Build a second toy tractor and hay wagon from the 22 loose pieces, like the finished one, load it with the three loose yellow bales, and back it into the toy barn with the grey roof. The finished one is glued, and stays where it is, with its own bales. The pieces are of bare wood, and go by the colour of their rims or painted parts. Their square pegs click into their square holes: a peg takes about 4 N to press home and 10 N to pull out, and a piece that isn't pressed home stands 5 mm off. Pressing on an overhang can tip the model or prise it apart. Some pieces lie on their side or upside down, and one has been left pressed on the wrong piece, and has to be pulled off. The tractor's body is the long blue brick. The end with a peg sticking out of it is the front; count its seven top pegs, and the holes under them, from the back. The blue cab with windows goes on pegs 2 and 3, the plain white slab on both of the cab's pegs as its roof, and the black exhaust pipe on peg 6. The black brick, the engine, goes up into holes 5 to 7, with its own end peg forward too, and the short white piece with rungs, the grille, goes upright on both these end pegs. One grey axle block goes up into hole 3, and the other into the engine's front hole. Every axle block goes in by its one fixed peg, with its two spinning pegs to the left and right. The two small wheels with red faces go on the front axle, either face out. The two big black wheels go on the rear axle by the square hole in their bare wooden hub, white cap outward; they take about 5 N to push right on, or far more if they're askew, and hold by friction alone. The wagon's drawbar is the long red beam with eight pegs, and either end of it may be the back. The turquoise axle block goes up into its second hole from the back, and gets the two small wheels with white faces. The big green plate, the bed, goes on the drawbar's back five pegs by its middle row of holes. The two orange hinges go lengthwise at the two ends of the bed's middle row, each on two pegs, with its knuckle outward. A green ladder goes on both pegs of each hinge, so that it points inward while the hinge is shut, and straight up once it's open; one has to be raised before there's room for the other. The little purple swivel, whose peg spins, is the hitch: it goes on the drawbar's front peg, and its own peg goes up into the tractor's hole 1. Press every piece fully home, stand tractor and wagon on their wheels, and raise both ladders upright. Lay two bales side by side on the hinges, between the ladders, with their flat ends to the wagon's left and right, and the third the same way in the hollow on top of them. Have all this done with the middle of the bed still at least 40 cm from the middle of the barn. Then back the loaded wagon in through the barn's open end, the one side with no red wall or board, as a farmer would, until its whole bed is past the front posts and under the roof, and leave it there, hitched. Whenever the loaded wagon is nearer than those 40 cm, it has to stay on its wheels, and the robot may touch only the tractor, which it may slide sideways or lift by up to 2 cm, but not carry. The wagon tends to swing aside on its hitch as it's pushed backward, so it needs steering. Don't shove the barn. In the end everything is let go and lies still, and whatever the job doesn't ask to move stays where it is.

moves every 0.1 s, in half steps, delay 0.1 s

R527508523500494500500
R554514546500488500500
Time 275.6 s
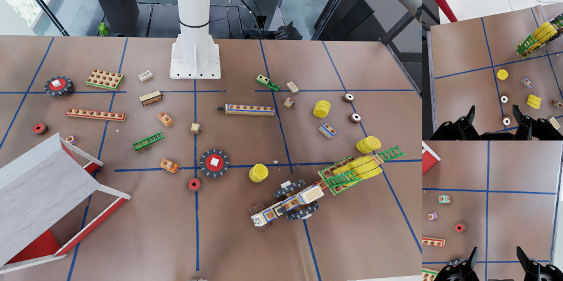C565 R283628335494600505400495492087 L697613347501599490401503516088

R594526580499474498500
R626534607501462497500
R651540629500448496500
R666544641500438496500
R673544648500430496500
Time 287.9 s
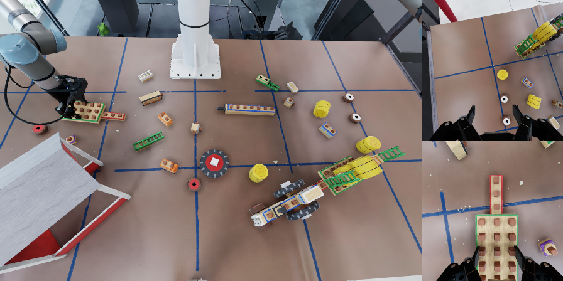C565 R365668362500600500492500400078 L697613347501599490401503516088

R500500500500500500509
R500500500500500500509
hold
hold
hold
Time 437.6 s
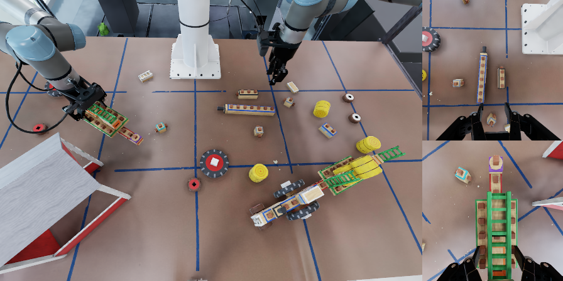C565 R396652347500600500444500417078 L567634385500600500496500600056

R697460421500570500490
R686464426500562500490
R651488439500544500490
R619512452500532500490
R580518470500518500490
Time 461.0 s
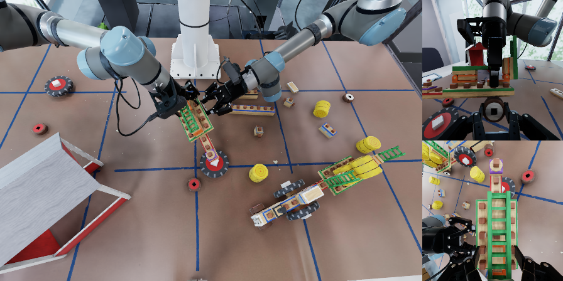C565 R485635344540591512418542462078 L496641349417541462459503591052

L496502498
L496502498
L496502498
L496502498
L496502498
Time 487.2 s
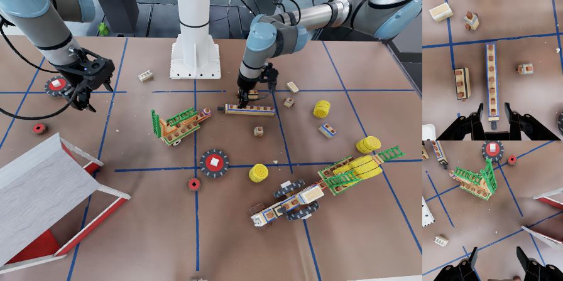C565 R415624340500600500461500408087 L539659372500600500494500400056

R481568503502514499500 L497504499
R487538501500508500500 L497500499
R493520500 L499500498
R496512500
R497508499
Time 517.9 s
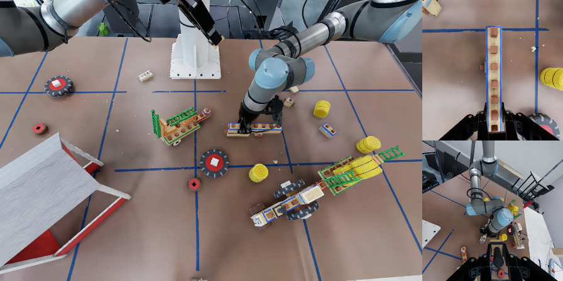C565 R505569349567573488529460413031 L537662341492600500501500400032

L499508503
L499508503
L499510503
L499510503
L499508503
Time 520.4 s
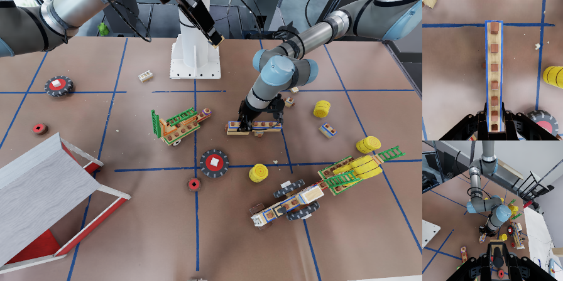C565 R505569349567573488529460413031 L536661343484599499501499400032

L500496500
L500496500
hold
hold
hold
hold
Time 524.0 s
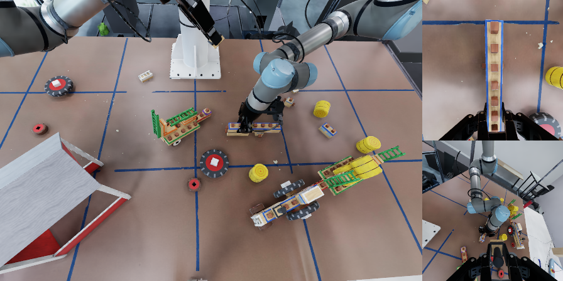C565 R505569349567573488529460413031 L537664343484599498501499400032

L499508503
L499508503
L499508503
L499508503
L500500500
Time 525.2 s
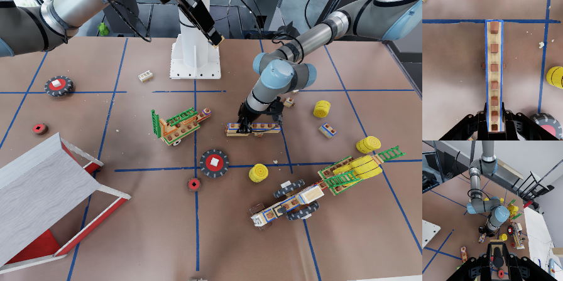C565 R505569349567573488529460413031 L536665343484599498501499400037

L500500500500500500515
hold
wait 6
R504520500502502503490 L515470502
R508542497503504508490 L532438501500502500500
R528590492506510517490 L588432503499514498500
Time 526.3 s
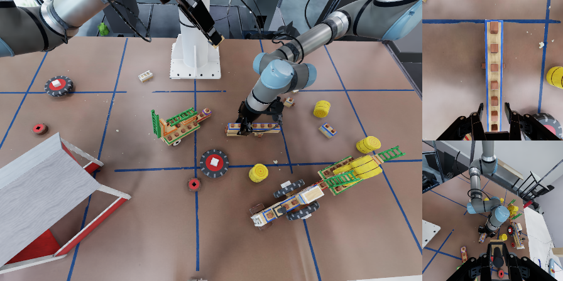C565 R505569349567574488529460413031 L537664343484599498501499400055

R547632489510516527490 L638434504498524497500
R565666487515522538490 L682454507497538495500
R576688485520528546490 L712470509497548492500
R582700483523532554490 L730482510496558491500
R585704484525536558490 L737490510495566489500
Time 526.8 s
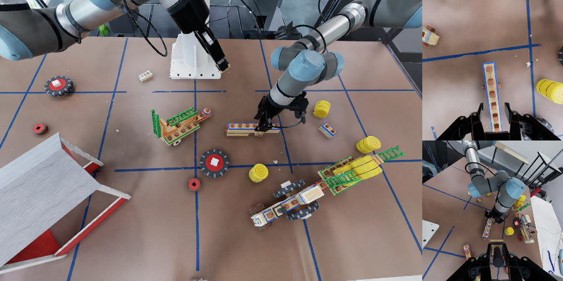C565 R511586347556582487527468409031 L554656343485599499490498401055

R586706485526536562490 L739492510494572487500
R586706485526538562490 L741492509494576487500
R586704485524536560490 L741492509494576487500
R586702485523534559490 L741492509494576487500
R578690488520530549490 L741492509495572489500
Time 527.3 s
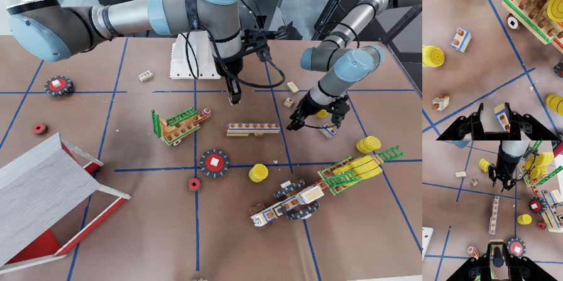C565 R525620344523597492515489402031 L593655344492600501452497412055

R572678490518526543490 L741492509495568489500
R555654493512518530490 L730496510496560491500
R543634496509512521490 L718500510497550492500
R528594499506508513490 L675522509498536494500
R517560501503504508490 L634542509500526496500
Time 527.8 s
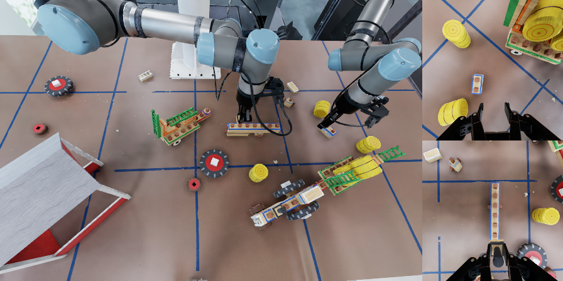C565 R535646342502600499504499400031 L628655345498600500425499433055

R510532501 L587540506501514497500
R507516503 L553530504499508498500
R504506502 L528518503
R504502502 L514508500
R504500502 L509504499
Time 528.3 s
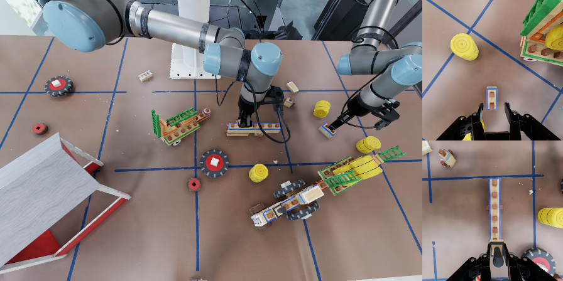C565 R536652342499600500502500400031 L640659346499600500420500440055

L504502500
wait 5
R497506502
R495514503
R495514503
R492514503
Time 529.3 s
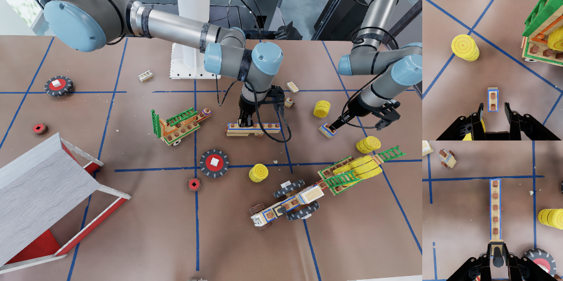C565 R537652342500600500502500400031 L641660346500600499420499440055

R493512500
R493510500
R496508500
R496506500
R496506500
R496506500
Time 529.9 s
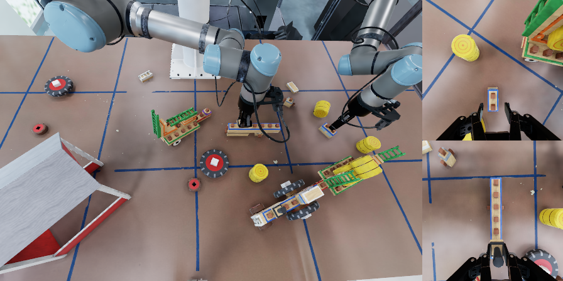C565 R536653342500600500502500400031 L641660346500600500420499440055

R497504499
hold
hold
hold
hold
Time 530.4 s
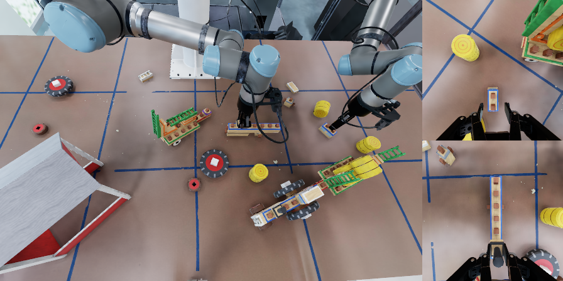C565 R536654342500600500502500400031 L641660346500600500420499440055

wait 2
R502500499
hold
R503502501
hold
R501502502
R501502502
R500504500
R500504500
R498506501
R498506501
R501504502
R501506502
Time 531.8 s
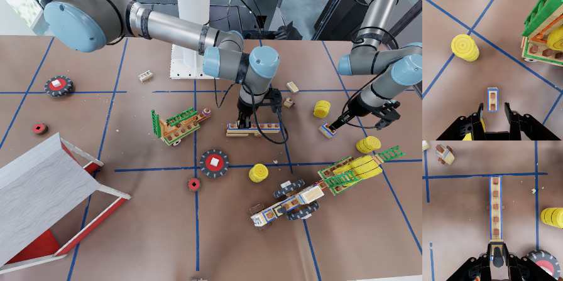C565 R536654342500600500502500400031 L641660346500600499420499440055

R501508502
R501508502
R501508502
R501506502
R501506502
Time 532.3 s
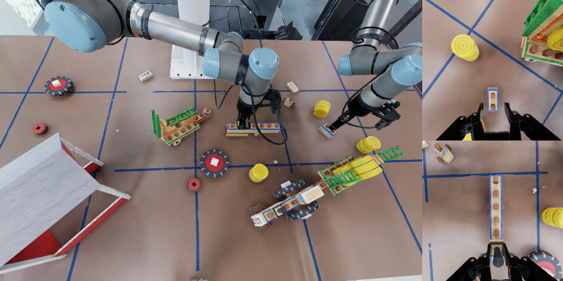C565 R536656342500600500502500400031 L641660346500600499420499440055

R501506502
R501506502
R501506502
R501506502
R501506502
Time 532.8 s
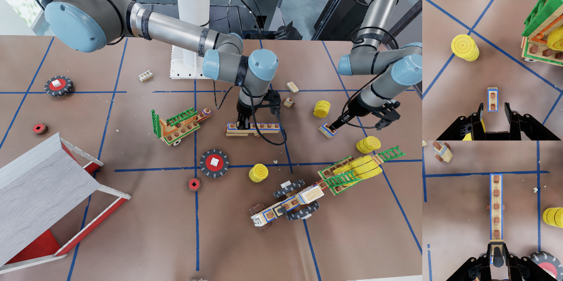C565 R536657342500600500502500400031 L641660346500600499420499440055

R501506502
R500500500
hold
R498498501
hold
R498498501500500500524
R498498501500500500524
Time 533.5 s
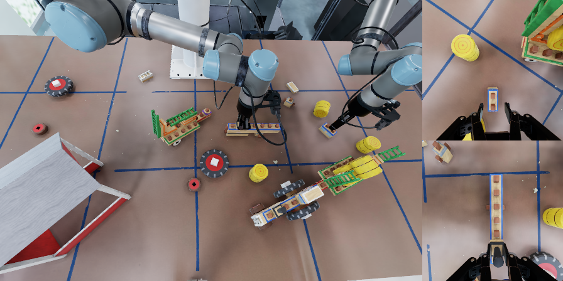C565 R536657342500600500502500400031 L641660346500600500420499440055

R500498500500500500524
R498500501500500500524
R497502499500500500514
hold
hold
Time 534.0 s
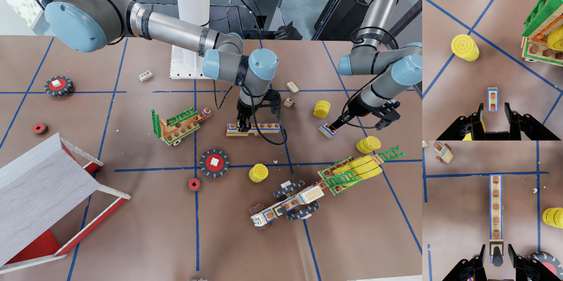C565 R536656342500600500502500400055 L641660346500600500420499440055

hold
hold
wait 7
L501530502500500500487
L503558501501500502487
L500574500501500502487
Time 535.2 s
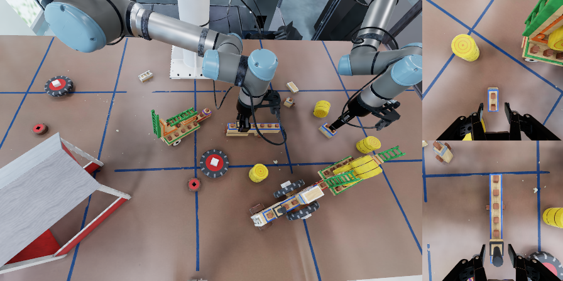C565 R536657342500600500502500400055 L641661346500600500420500440055

L500580500
L500566500500500500492
L498550501500500500495
L497532499500500500495
L497518499500500500495
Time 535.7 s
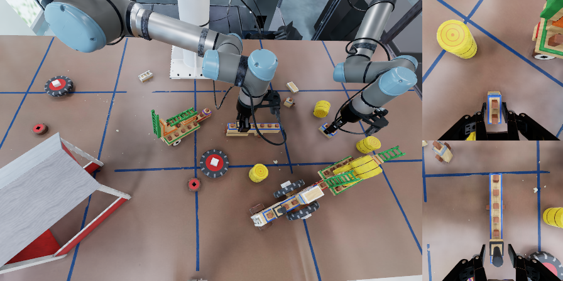C565 R536657342500600500502500400055 L642671346499600500420499440040

L497510499500500500486
L499504498500500500487
L499502498500500500487
L499502498500500500487
L500500500500500500492
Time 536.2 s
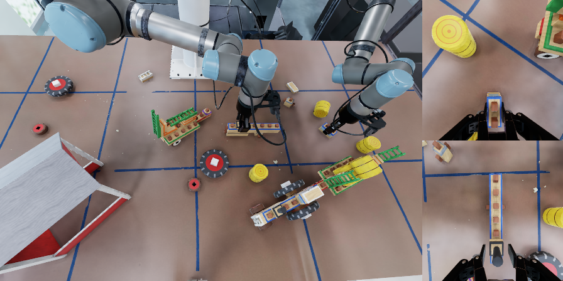C565 R536657342500600500502500400055 L642672346499600500420500440032

L500500500500500500492
L500498500500500500492
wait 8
R498462501 L497468499
R496426500 L496436500
R477374501500504500500 L480392499500488500490
R457336499500508500500 L464356499500478500490
R419320500500512500500 L427346497500462500490
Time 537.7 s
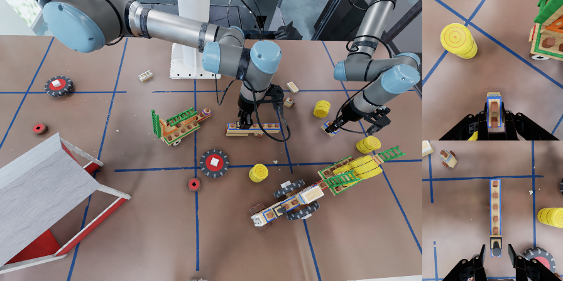C565 R536649342500600500502500400055 L641666346499600500421500439032

R388314500500516500500 L394344497500450500490
R352332500500520500500 L357370496500440500490
R324352499501522502500 L329394496500432500490
R299380501501524502500 L308424493500426500490
R281402500501526502500 L294450494500422500490
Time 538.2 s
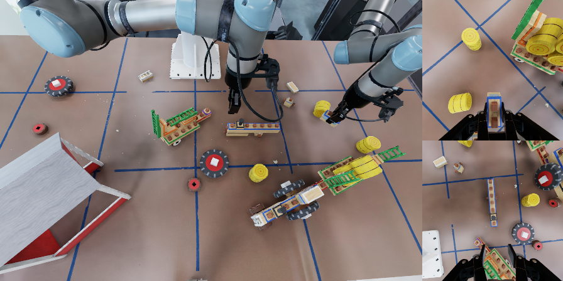C565 R519622342500600500494500400055 L624645345499600500439500420032

R270426500500528500500 L287470494500422500490
R263444500500528500500 L283484494500422500490
R258462501500528500500 L283496494500426500490
R255476500500528500500 L283506494500430500490
R255492500500528500500 L300522495500440500490
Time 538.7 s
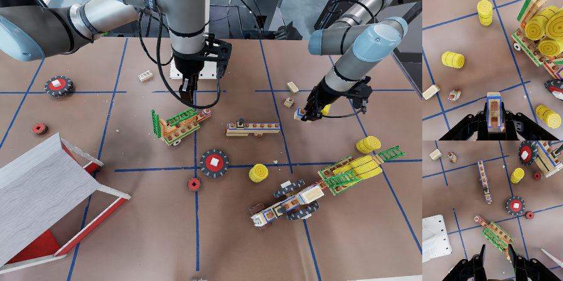C565 R485611341500600500480500402055 L593640344499600500475500403032

R255504500500528500500 L315534497500448500490
R256520502500528500500 L361556499502462499490
R258534501500528500500 L400570500502474499490
R265556501502526499500 L438560499502484499490
R273574501502524499500 L464544499500492500490
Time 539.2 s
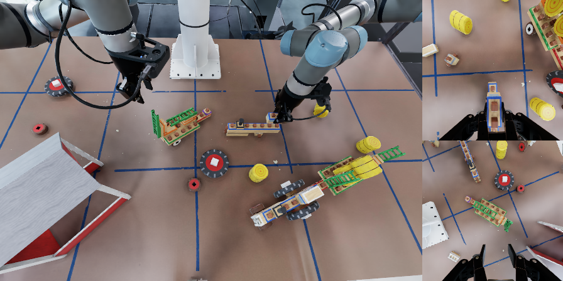C565 R449613341500600500466500406055 L568646343500600500500500400032

R294592501502522499500 L481526500
R316606502500518500500 L488514500
R352606502500514500500 L494508502
R381604503500512500500 L496506500
R418580502501508502500 L498504501
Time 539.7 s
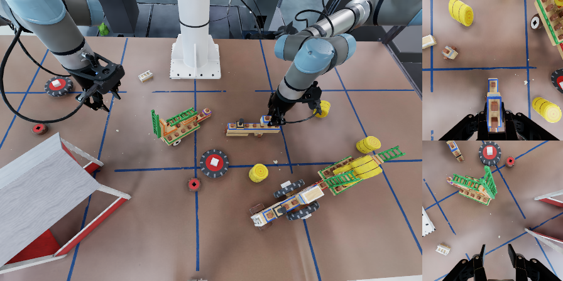C565 R420626341500600500456500410055 L565650343500600500503500400032

R449554502
R471532502
R485518503
R492510503
R495506503
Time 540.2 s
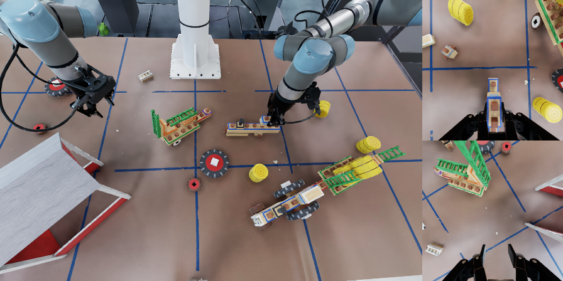C565 R412633340500600500454500411055 L565650344500600500503500400032

R497504502
hold
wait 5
L499508498
L498518497
L498518497
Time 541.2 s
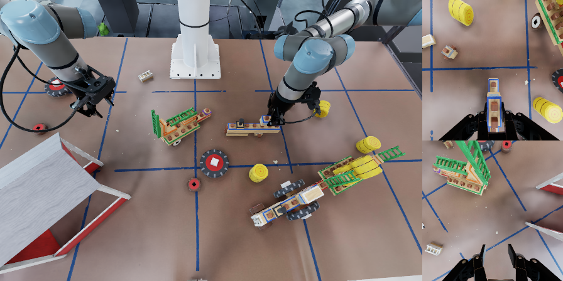C565 R412634341500600500454500411055 L565650344500600500502500400032

L498516497
L496512500
L496508500
L498506501
L498504501
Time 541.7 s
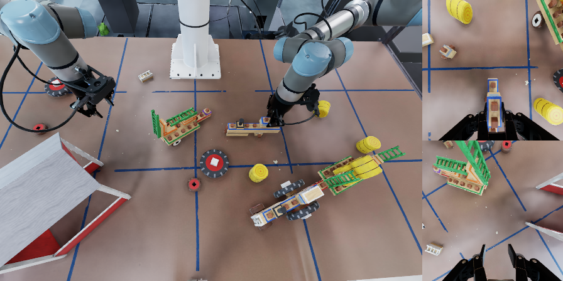C565 R412634341500600500454500411055 L565652343500600500502500400032

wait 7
L500502500
hold
L500504500
L500504500
L500504500
L500504500
L500504500
L500506500
L500506500
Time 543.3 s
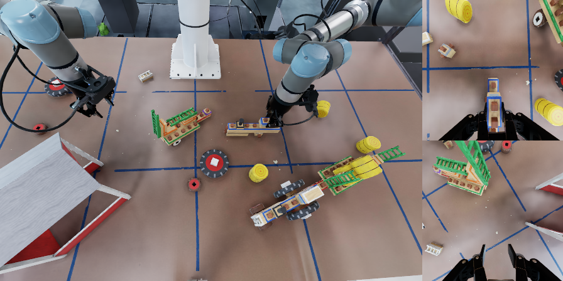C565 R412634341500600500454500411055 L565653343500600500503500400032

L500504500
L500504500
L500504500
L500504500
L500506500
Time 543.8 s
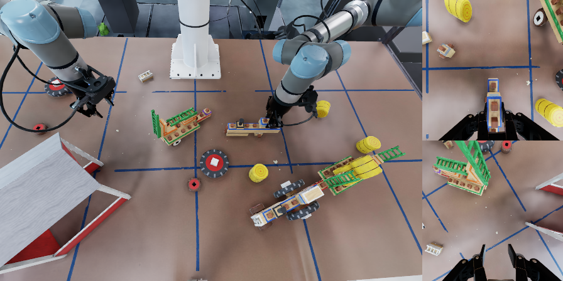C565 R412634341500600500454500411055 L565654343500600500503500400032

L500506500
L500508500
L500506500
L500506500
L500506500
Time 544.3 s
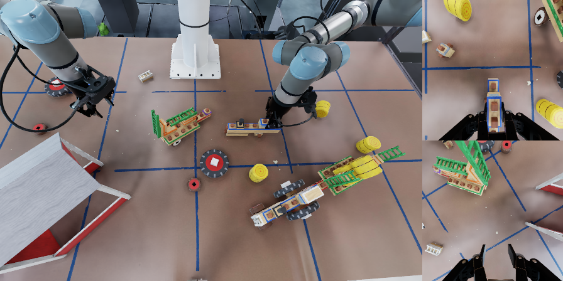C565 R412634341500600500454500411055 L565655343500600500503500400032

L500506500
L500506500
L500508500
L500508500
L500508500
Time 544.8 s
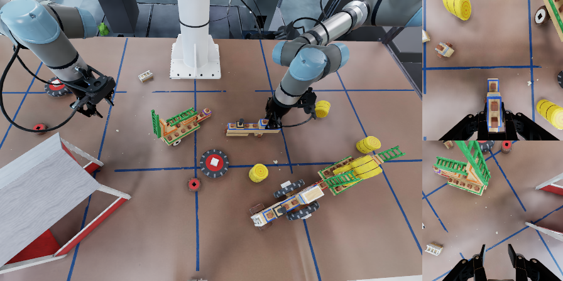C565 R412634341500600500454500411055 L565656343500600500503500400032

L500506500
L500506500
L500500500
hold
L501498502
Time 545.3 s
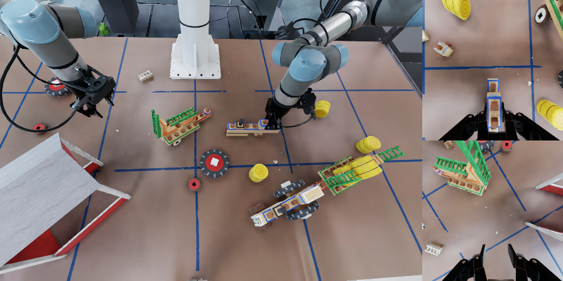C565 R412634341500600500454500411055 L565656343499600500503500400032

L501496502
L501496502
L501496502500500500524
L501496502500500500524
L500496500500500500524
L500498500500500500524
L502498499500500500514
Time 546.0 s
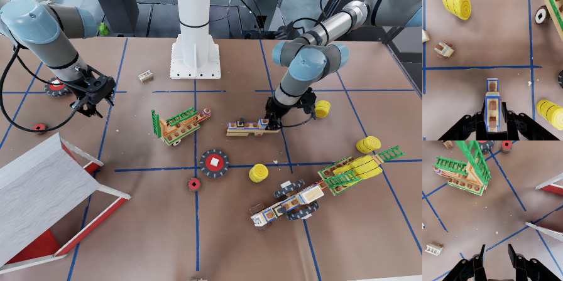C565 R412634341500600500454500411055 L565656343500600500503500400048

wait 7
L502470503
L503438505
L529416541500516500500
L553404575500528500500
L582420614500548500500
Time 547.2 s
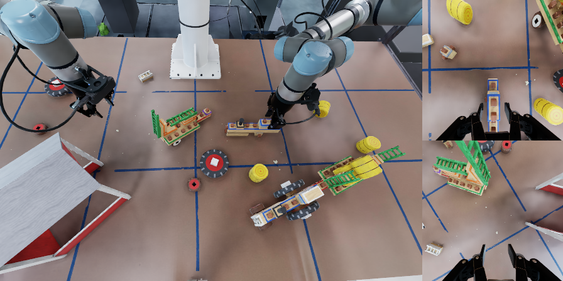C565 R412634341500600500454500411055 L566650344500600500501500400055

L602440641500562500500
L615460661500576500500
L620476672500586500500
L623488678500592500500
L626494678500598500500
